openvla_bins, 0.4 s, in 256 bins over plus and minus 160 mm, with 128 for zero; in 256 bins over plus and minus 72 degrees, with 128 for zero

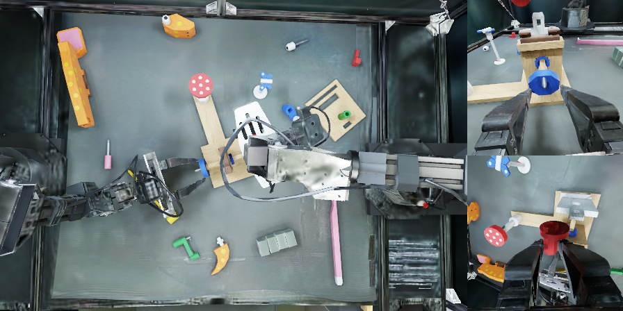R 25 -36 667, -14 -21 97, 33 91 25, 18. L -85 36 780, 93 -30 23, 31 95 0, 40. Camera 846, 6 -5 -100

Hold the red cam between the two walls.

124 146 141 125 126 132 0 128 128 128 128 128 128 0
